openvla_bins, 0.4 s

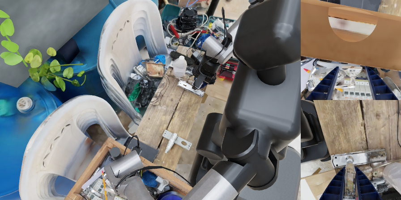R 250 -77 1375, -14 49 86, -82 -54 17, 20. L -96 335 1132, -1 39 92, 94 31 -12, 58. Camera 1295, 0 -38 -92

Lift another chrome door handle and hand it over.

127 128 128 129 127 128 109 127 127 128 129 126 129 0
